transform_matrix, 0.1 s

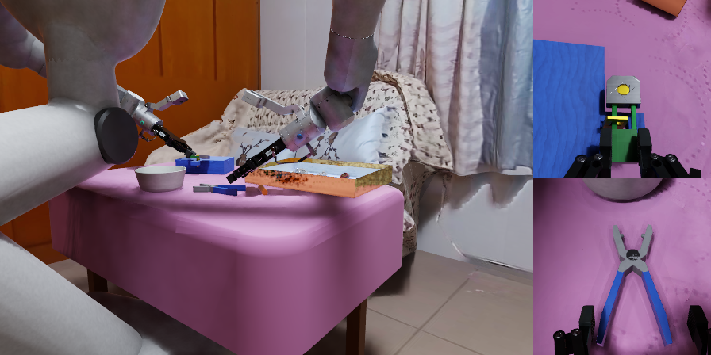R 225 -213 43, -6 82 -57, 100 7 -1, 68. L 411 39 65, -2 -84 -54, -98 -10 18, 18. Camera -518 -566 180, 92 35 -17, 36 -93 -1
right matrix: -0.032 0.998 -0.060 0.225 0.572 0.067 0.818 -0.213 0.820 -0.008 -0.572 0.043; gripper: 0.068
left matrix: 0.206 -0.978 -0.017 0.411 -0.530 -0.097 -0.843 0.039 0.823 0.183 -0.538 0.065; gripper: 0.018

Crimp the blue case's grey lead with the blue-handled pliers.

right matrix: -0.039 0.998 -0.055 0.220 0.571 0.067 0.818 -0.218 0.820 0.001 -0.573 0.041; gripper: 0.069
left matrix: 0.205 -0.979 -0.018 0.411 -0.530 -0.096 -0.842 0.039 0.823 0.182 -0.538 0.065; gripper: 0.000
